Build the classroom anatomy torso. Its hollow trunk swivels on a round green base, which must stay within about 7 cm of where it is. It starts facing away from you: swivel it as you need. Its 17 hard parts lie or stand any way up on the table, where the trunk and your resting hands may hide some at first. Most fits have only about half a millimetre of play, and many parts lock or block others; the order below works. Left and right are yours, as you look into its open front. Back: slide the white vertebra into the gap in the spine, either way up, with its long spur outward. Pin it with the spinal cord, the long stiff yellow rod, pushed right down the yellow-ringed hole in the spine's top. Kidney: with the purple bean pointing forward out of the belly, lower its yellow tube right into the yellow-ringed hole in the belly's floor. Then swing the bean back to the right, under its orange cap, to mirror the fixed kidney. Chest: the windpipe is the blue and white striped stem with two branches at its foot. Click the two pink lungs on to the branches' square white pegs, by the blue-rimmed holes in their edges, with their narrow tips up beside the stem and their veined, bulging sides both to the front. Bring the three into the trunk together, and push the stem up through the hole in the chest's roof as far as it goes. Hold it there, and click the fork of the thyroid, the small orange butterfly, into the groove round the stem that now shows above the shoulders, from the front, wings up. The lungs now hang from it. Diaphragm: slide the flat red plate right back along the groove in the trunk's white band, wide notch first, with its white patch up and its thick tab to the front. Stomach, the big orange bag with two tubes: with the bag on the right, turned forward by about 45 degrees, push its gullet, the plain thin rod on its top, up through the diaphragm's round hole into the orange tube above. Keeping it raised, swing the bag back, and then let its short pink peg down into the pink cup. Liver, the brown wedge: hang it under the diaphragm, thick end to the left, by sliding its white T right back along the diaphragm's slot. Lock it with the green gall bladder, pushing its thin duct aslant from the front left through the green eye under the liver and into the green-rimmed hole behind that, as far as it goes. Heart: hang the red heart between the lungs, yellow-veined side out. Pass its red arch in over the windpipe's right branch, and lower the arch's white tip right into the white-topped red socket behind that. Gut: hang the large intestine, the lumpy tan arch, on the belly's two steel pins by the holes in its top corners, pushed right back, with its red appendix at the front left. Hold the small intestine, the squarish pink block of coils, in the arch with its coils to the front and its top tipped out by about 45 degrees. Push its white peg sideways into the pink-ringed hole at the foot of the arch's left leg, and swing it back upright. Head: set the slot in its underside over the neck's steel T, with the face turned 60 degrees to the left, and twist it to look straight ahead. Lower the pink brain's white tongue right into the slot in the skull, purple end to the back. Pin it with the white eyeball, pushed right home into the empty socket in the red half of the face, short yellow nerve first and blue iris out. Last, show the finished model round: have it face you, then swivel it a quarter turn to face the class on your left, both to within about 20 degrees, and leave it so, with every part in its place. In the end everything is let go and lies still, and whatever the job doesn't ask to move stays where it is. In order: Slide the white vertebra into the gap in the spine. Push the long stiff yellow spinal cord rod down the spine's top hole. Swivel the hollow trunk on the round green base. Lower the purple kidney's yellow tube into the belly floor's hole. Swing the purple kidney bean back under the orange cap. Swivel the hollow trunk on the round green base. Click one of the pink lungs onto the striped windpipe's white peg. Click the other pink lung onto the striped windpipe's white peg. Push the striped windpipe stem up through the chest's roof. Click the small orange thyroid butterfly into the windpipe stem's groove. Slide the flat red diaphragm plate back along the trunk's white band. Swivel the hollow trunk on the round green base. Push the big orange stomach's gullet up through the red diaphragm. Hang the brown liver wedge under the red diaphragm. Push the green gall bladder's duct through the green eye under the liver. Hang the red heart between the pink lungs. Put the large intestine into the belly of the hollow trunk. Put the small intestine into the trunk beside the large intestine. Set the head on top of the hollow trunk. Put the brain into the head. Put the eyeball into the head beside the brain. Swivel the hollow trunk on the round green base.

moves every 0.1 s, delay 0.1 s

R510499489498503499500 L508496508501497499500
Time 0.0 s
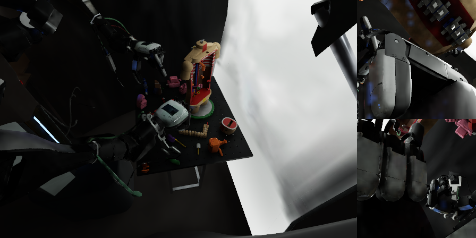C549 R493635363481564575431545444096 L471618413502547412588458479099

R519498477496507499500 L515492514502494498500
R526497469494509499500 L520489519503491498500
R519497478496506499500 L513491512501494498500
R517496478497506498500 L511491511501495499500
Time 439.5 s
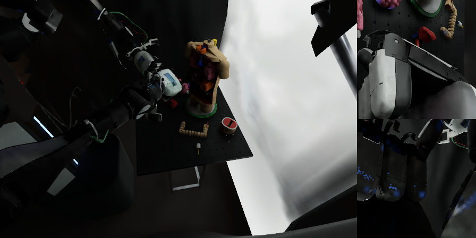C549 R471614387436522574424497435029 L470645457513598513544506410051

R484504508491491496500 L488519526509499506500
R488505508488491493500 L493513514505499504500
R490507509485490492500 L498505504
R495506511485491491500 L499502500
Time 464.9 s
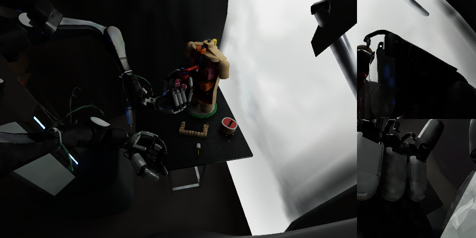C549 R482636314517562423451438439035 L503601388564448556568504427037

R527473506505504492515
R526473506506504493509
R524473506507504493507
R523473506508505493506
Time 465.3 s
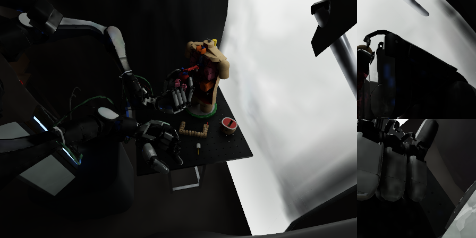C549 R492626317520565427442447438050 L503601388564448556568504427037

R524471507508505492505
R524472508508505493505
R523472509509504493500
R522471511511504493500
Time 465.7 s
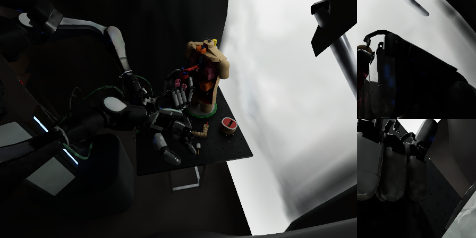C549 R501615319522570432433460437051 L503601388564448556568504427037

R520472511510504493500
R520473513510504493500
R520472516511504493500
R517476515510503494500
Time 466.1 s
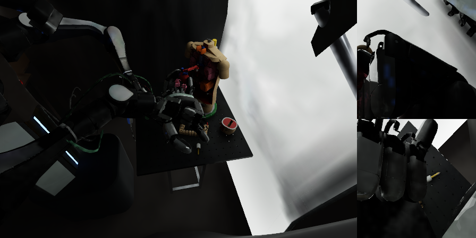C549 R509604322525577441426475437051 L503601388564448556568504427036

R516477519510503494500
R516476521512504493500
R514479519509503493500
R512481524509502493500
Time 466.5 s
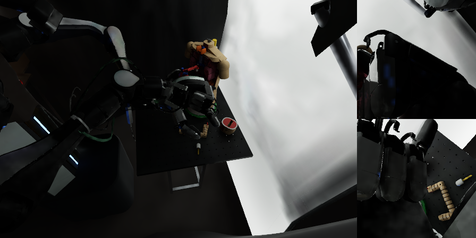C549 R515595328529583452421492439051 L503601388564448556568504427036

R512481528511503493500
R510483524508501494500
R508485529508500493500
R508486533511500492500
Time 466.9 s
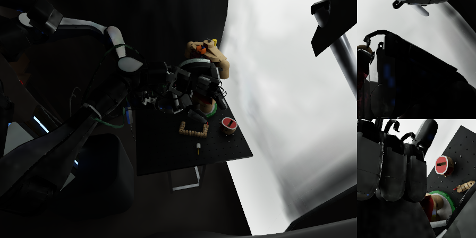C549 R519589336534586462419507442051 L503601388564448556568504427036

R507487529508500493500
R505490533508498494500
R504492536510498493500
R503492533507497493500
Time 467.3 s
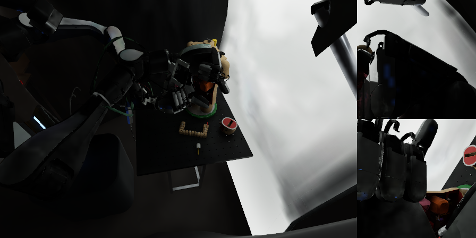C549 R522585347542587475420523445051 L503601388564448556568504427036

R501495535507496494500
R500497536509496495500
R499497535508496495500
R499498523504497497500
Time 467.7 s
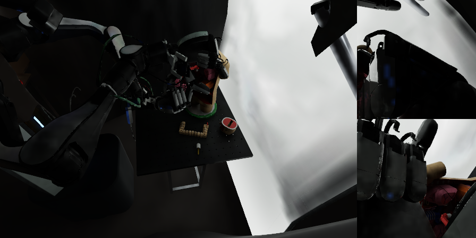C549 R523583359550586488424537446051 L503601388564448556568504427036

R498499519503497498500
R498500518504497498500
R498500517504497497500
R498501515503498498500
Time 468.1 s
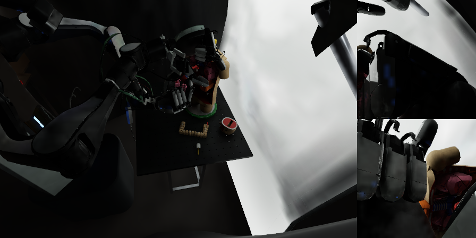C549 R523582366553585495428543446051 L503601388564448556568504427036

R498501513502498499500
R499500511502498499500
R499500510502498498500
R499500509
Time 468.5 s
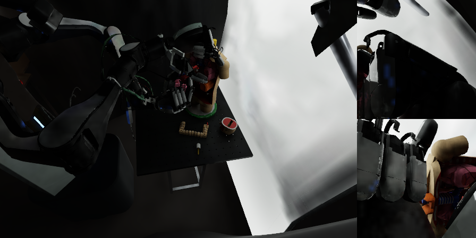C549 R522582371555584500430546446051 L503601388564448556568504427036

R498501509501499499500
R498501508502499499500
R499501506
R500501503
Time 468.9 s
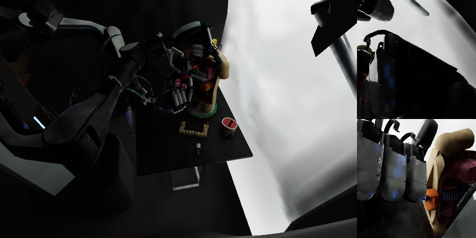C549 R522582373556583503431548446051 L503601388564448556568504427036

hold
hold
hold
hold
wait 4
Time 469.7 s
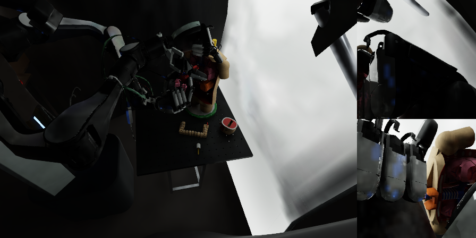C549 R522582374556583503431549446051 L503601388564448556568504427036

R495499499498497503538 L503496502
R491498497497494505538 L506492504
R492497499498495504528 L505494504
R498497496500499501517 L505493504
